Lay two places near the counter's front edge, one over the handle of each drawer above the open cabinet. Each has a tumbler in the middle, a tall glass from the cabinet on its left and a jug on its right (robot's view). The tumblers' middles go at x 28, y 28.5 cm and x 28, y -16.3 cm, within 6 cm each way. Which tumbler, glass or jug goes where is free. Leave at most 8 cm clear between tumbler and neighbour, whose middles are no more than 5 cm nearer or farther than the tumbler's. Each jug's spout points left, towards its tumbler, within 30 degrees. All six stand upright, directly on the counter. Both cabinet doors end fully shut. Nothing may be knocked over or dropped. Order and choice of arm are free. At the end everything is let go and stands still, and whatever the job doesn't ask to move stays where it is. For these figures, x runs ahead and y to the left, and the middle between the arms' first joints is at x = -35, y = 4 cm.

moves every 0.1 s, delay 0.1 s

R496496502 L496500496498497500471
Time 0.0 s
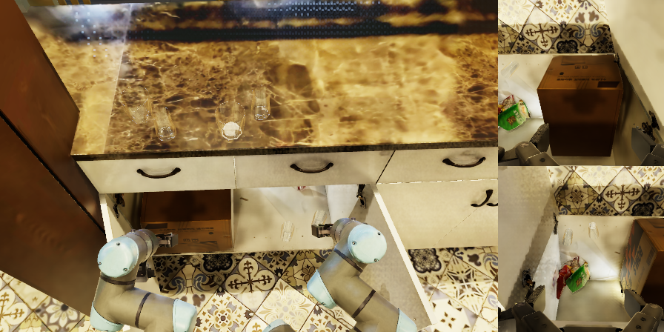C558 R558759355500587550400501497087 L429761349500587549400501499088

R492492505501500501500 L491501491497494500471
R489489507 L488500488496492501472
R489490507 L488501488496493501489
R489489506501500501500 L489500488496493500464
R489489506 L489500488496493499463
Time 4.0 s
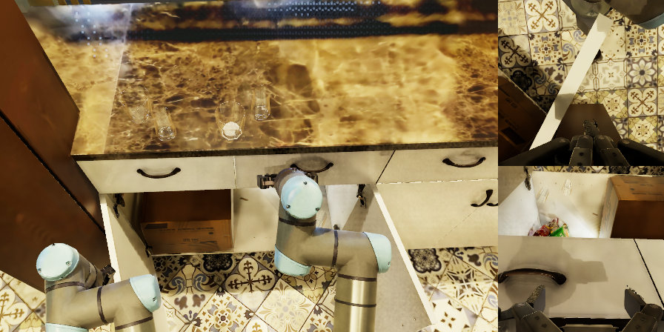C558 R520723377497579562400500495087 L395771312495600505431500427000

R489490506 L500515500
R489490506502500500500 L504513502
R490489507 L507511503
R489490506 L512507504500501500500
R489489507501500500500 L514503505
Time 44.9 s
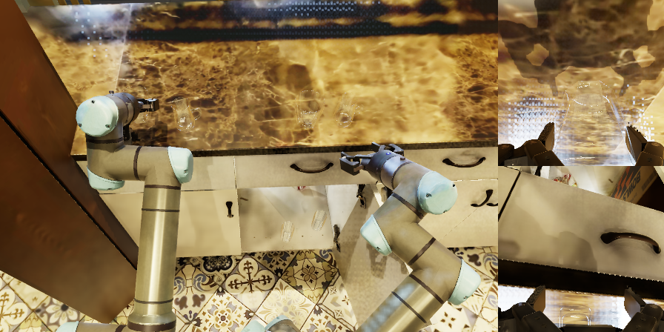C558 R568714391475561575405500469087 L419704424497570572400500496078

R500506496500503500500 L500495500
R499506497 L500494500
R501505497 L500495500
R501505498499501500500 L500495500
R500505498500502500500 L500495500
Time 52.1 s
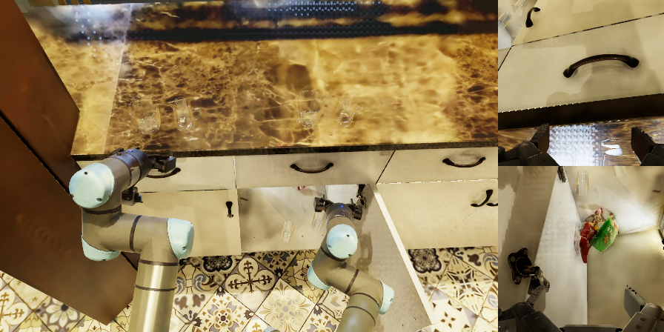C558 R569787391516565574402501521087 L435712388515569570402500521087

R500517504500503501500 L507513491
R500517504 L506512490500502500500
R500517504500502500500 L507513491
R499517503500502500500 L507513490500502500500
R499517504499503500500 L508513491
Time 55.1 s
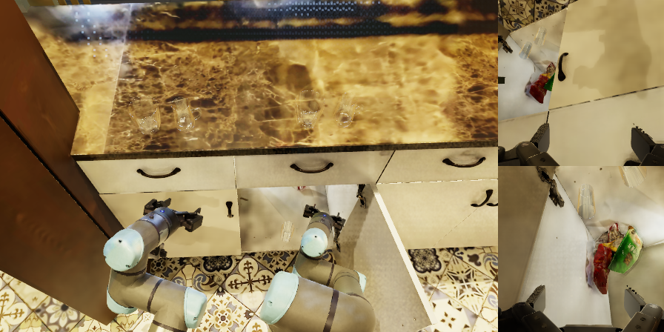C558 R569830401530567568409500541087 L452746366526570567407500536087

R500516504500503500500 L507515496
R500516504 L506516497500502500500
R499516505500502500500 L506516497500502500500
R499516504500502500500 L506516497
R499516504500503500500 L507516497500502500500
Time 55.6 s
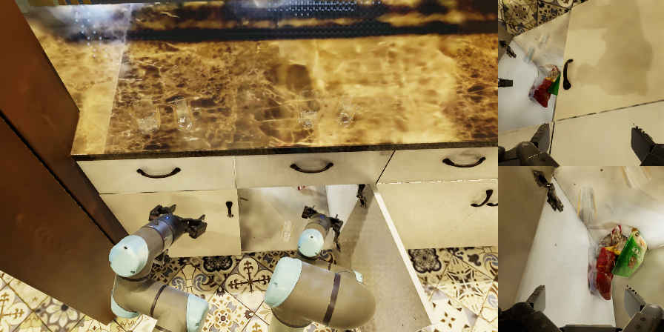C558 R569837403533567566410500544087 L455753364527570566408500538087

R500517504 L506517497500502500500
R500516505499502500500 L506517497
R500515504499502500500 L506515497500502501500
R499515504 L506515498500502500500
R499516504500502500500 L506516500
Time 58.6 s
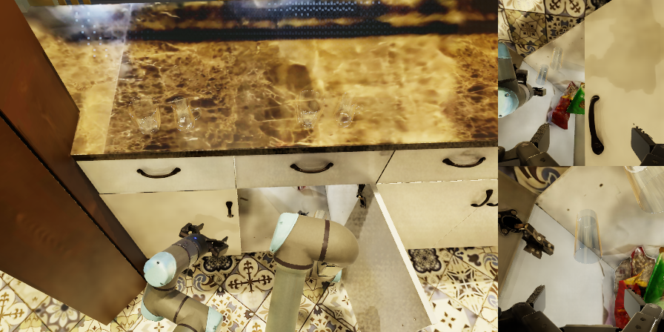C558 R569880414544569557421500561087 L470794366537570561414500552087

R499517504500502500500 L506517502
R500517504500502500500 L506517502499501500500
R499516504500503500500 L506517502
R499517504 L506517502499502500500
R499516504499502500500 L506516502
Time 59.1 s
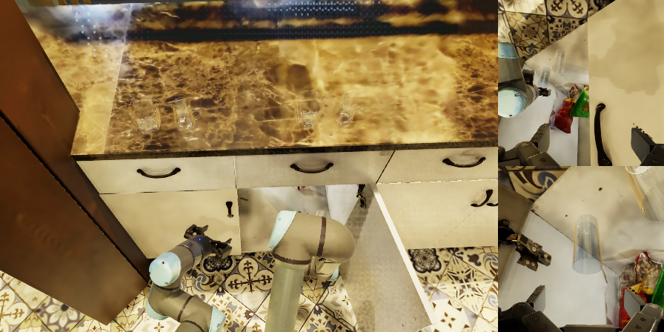C558 R569887415546569555423500564087 L472801367538570560415500553087

R500511502 L504511501
R499509502 L503510501
R499510502500501500500 L503510502500501501500
R499512503 L504512502
R500511503500502500500 L504511502
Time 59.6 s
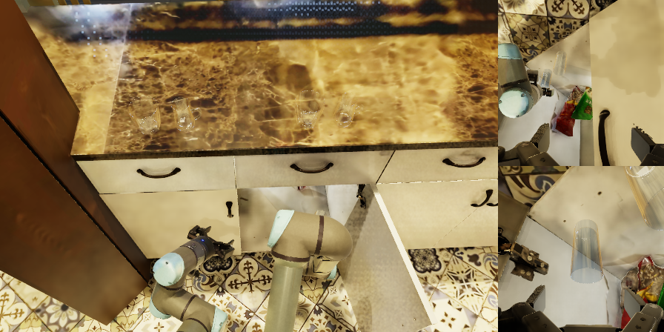C558 R569892417547569554425500566087 L474805368539570560416500555087

R500510502 L504510501
R499509502 L504510501
R499509501500501500500 L503509501
R499508502 L502508501500501500500
R500507501 L502507501
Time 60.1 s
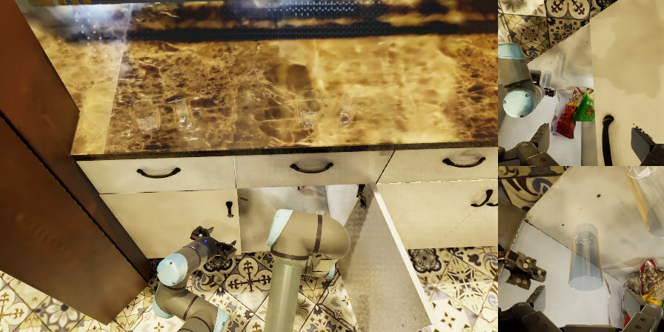C558 R569896418549570553426500567087 L476809368539570560417500555087

R499506501500501501500 L502507500
R499505501 L502506500
R499506501 L502506500
R500505501 L502505501
R500505501 L501505501
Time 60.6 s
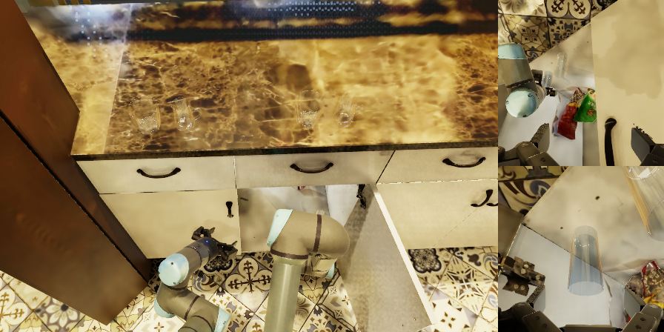C558 R569898418549570553427500568087 L477811369540570559417500556087

R499504501 L501505500
R499504501500501500500 L501505500
R499504501 L501505500
R500504501 L501504500
R500504500 L501504500
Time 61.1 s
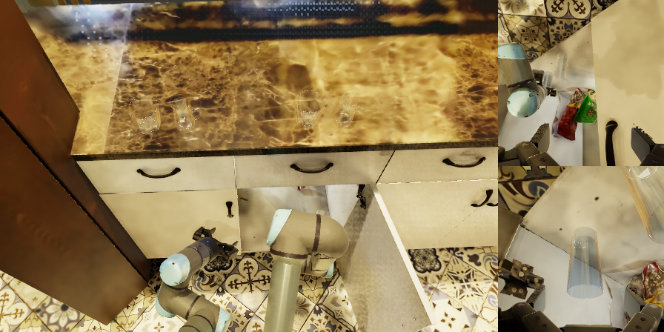C558 R569899419549570552427500569087 L477813369540570559417500556087

R500504500 L501504500
R499504500 L501504500500501500500
R499504501 L501504500
R500504501 L501504500
R500504501500501500500 L501505500
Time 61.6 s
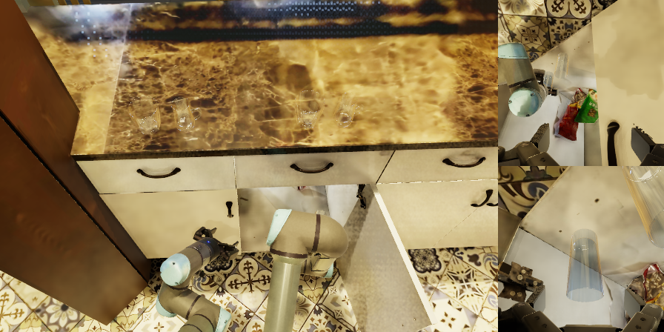C558 R569901419549570552427500569087 L478814369540570559418500557087

R500503500 L501504500
R499502500 L501503500
R499502500
R499502500
hold
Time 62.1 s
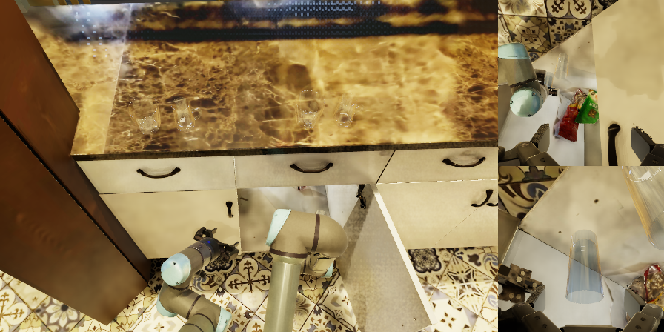C558 R569901419549570552428500569087 L478814369540570559418500557087

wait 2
R502504503 L502506501
R505508506 L504512502
R507511509 L506516503499501500500
R508511509 L506515504
R508510509 L506515504
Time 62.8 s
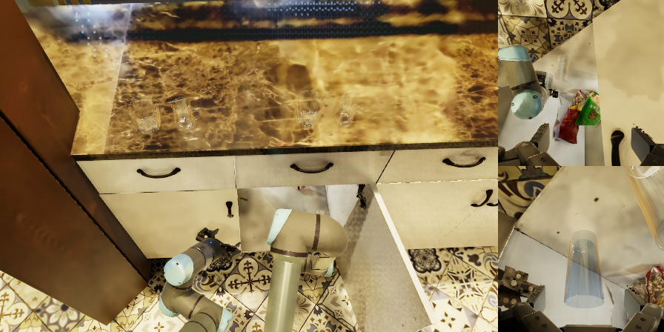C558 R570904421550570552428500569087 L480819370540570558418500557087

R508510508 L506514504500501500500
R508510508 L506515503
R508511508 L506514504
R508511508 L507514504
R508511508 L506514504
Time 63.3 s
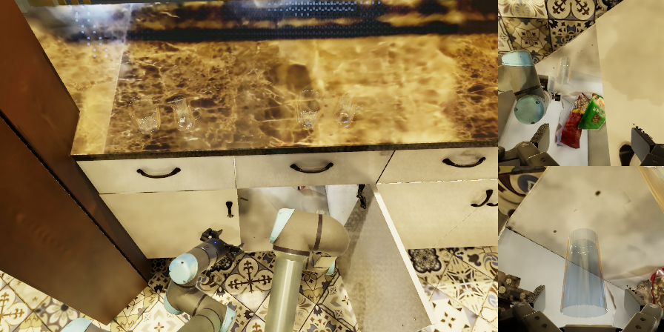C558 R574909425550570552428500569087 L482825372541570558418500558087

R508511508 L507515504500501500500
R509511508 L506515504
R508511508 L507515504
R508510508 L507513504
R507510507 L506514504
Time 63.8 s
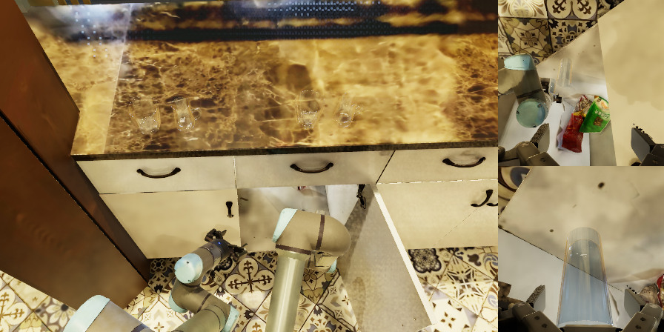C558 R577914429550570552428500569087 L485832374542570557419500559087

R507508506 L506514505
R506507505 L507514505500501500500
R504504503500500500460 L507513506
R502502501500500500460 L508513505
R500500500500500500460 L508513505
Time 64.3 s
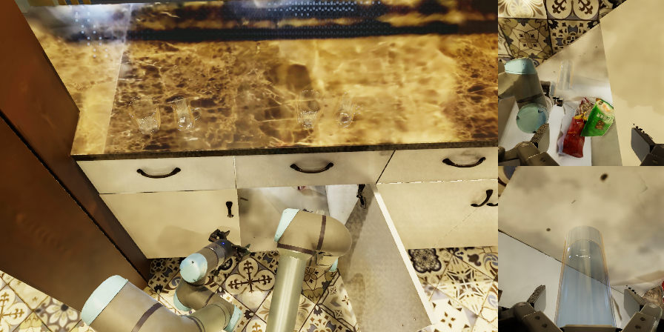C558 R579917431550570552428500569079 L488838376542571557419500559087

R500500500500500500460 L508513505
R500500500500500500460 L507511505500499500500
R501500500500500500460 L507510505
R500500500500500500460 L506509504
L505509504
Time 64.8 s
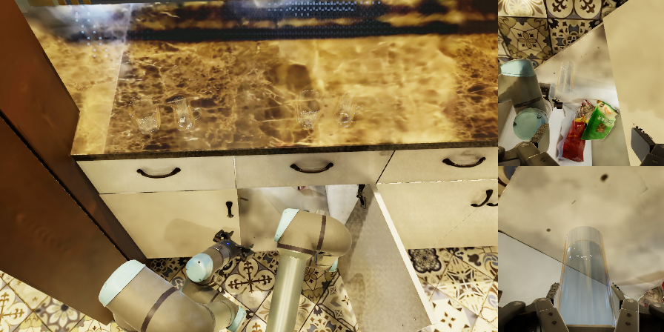C558 R579917431550570552428500569059 L491843378542571557419500559087

L504506503
R500498500 L504506503500499500500
R500496500 L504505503
R500495500 L504506503
R500494501 L504504503
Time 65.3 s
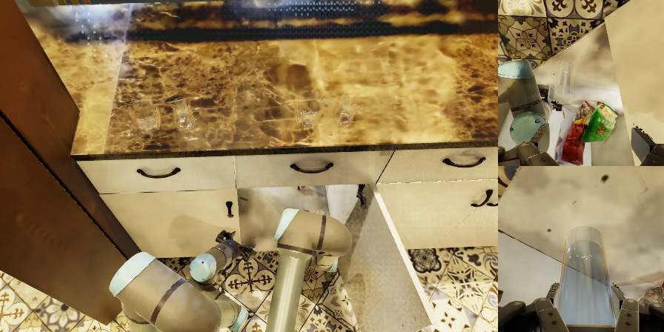C558 R579917431549570551428500569059 L493847379541571557418500558087

R500494501 L503504502
R500494501 L503504502500499500500
R500494501 L502504502
R500494501 L503503502
R501494501 L502502502
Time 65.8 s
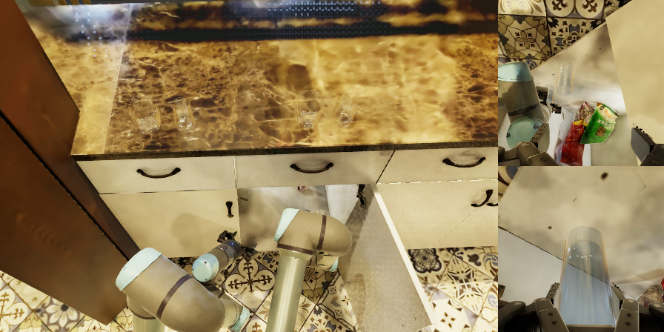C558 R579915431549570551428500569059 L494849380541571558418500557087

R500494501 L503502502
R500494501 L502502502
R500495501 L502502502
R500495501 L502502502
R500495501 L502502501501499500500
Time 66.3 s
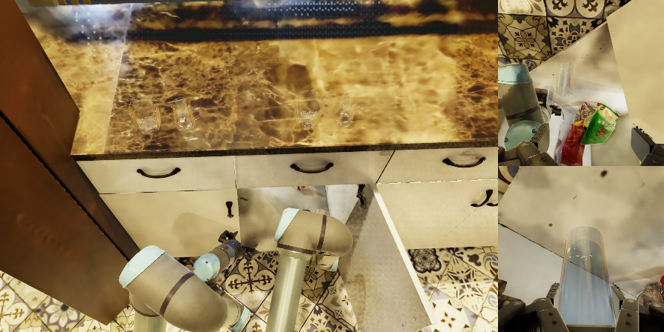C558 R579914431549570551428500569059 L495850380541571558418500557087

R500495501 L502502501
R500495501 L501502501
R500495501 L501502501
R500495501 L502502502
R500495501 L502502501
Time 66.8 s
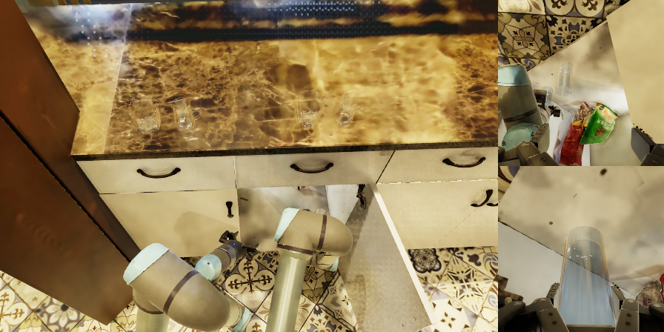C558 R579913431549570551428500569059 L496851381540570559417500556087

R500495501 L502502502
R500495501 L501501501
R500497501
R500497501
R500498501
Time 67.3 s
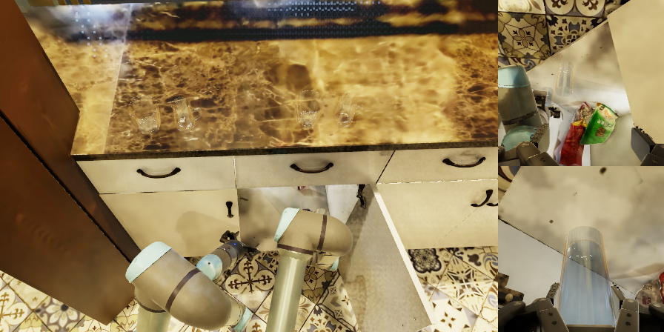C558 R579912431549570551428500569059 L496851381540570559417500557087

R500498501
R500498501
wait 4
R499495497
R498489495
R497485494500499500490
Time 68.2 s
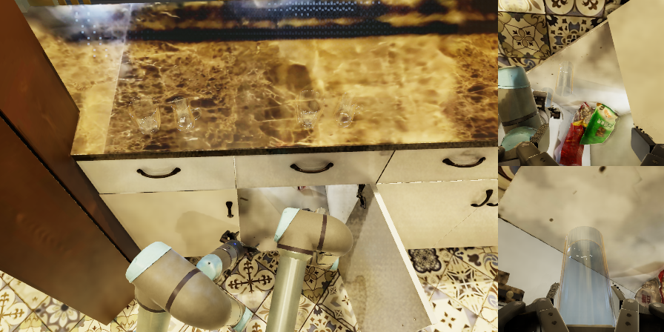C558 R579911430550570551428500569059 L496851381540570559417500557087

R497484495
R497485494
R497484494500499500490
R497487494
R497486495500498500490
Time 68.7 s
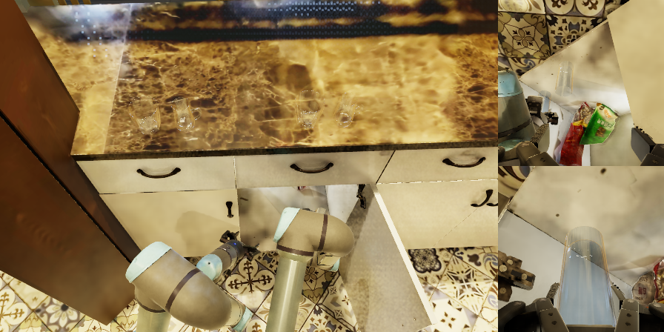C558 R578904428549570552427500569059 L496851381540570559417500556087

R497486495
R497484495
R498485494500499500490
R498485494
R497485494
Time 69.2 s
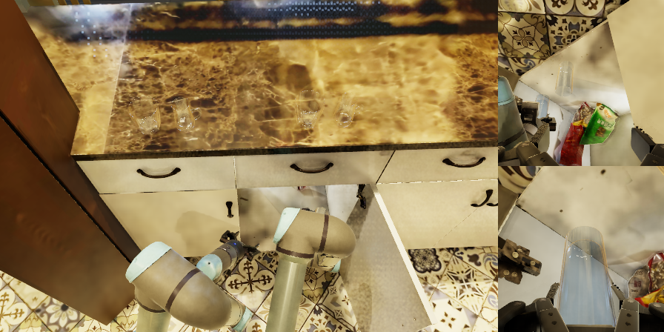C558 R576897425548570553426500567059 L496851381540570559417500556087

R498484494500499500490
R498486494
R497486495500498500490
R498486495
R498485494
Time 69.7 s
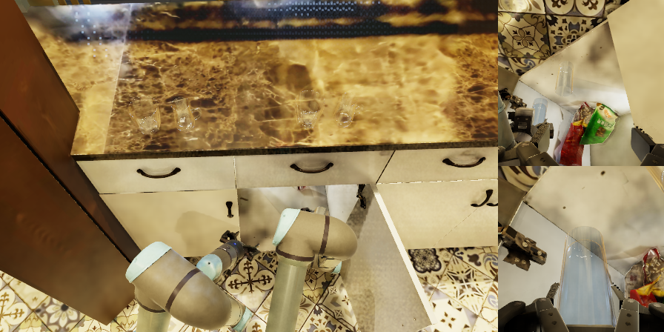C558 R575891423547570554425500566059 L496851381540570559417500556087

R498485494500499500490
R498485494
R497485494
R498485494500499500490
R498486494
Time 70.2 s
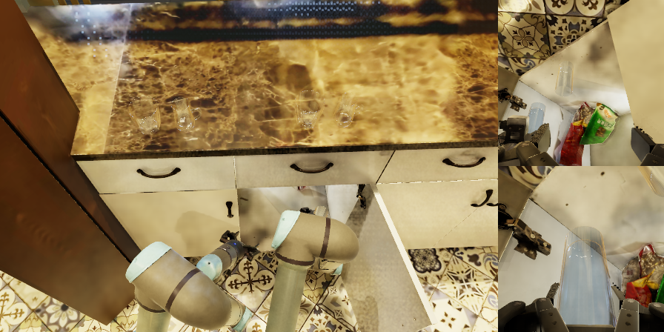C558 R574884420546570554424500565059 L496851381540570559417500556087

R497486495
R498486495500499500490
R498485494
R497485494500498500490
R498485494
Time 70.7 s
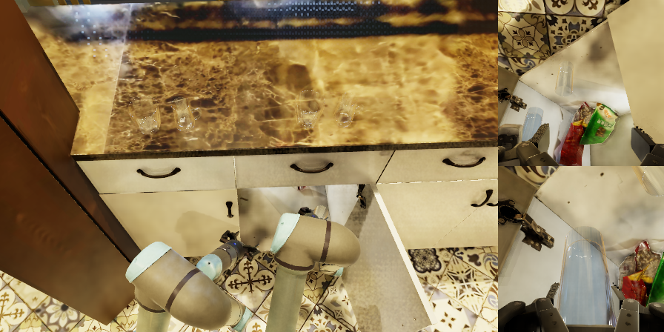C558 R572877417545570555423500563059 L496851381540570559417500556087

R498486494
R498485494500499500490
R498486494
R497486495
R498486495500499500490
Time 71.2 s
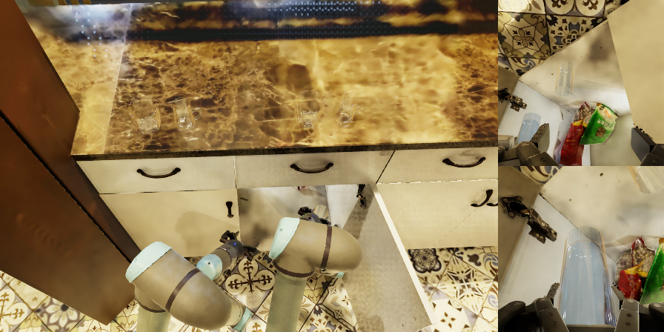C558 R571870415544570556422500562059 L496851381540570559417500556087

R497485495
R497485494500498500490
R498485494
R497485494
R498485494500499500490
